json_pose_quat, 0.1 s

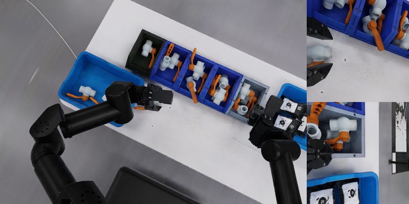R 621 -171 70, 58 1 -82, 2 -100 0, 3. L 466 223 65, 26 -32 -91, -93 -33 -15, 59. Camera 210 125 1410, 17 8 -98, 45 -89 0
{"right": {"position": [0.621, -0.171, 0.070], "rotation": [0.003, -0.953, -0.009, -0.302], "gripper": 0.003}, "left": {"position": [0.466, 0.223, 0.065], "rotation": [0.056, 0.790, -0.576, 0.204], "gripper": 0.059}}

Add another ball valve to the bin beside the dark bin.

{"right": {"position": [0.619, -0.171, 0.068], "rotation": [0.003, -0.954, -0.009, -0.300], "gripper": 0.000}, "left": {"position": [0.469, 0.218, 0.036], "rotation": [0.056, 0.790, -0.575, 0.204], "gripper": 0.049}}
